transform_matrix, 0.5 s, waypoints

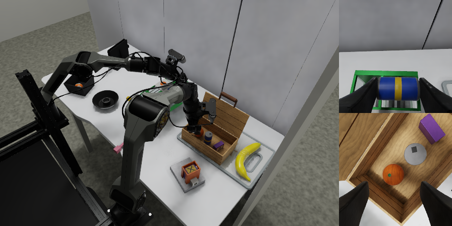R 403 -234 102, 32 -12 -94, -75 -64 -17, 69. L 518 -18 167, 76 -2 -65, -2 -100 0, 57. Camera -122 -603 836, 48 49 -73, 72 -70 0
right matrix: 0.584 -0.746 0.320 0.403 -0.756 -0.643 -0.120 -0.234 0.296 -0.172 -0.940 0.102; gripper: 0.069
left matrix: 0.648 -0.024 0.762 0.518 -0.014 -1.000 -0.020 -0.018 0.762 0.002 -0.648 0.167; gripper: 0.057

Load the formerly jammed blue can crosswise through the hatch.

right matrix: 0.586 -0.742 0.324 0.407 -0.752 -0.648 -0.122 -0.231 0.301 -0.172 -0.938 0.100
left matrix: 0.643 -0.032 0.765 0.518 -0.020 -0.999 -0.024 -0.021 0.765 0.000 -0.644 0.164; gripper: 0.051
